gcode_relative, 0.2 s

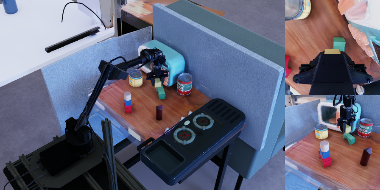R 450 60 72, 0 -1 -100, 88 -48 1, 30. Camera -359 -791 1058, 48 56 -67, 76 -65 -1

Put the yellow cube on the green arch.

G91 G1 X7.5 Y-0.4 Z-12.9 A0.0 B0.0 C0.0 S0.0
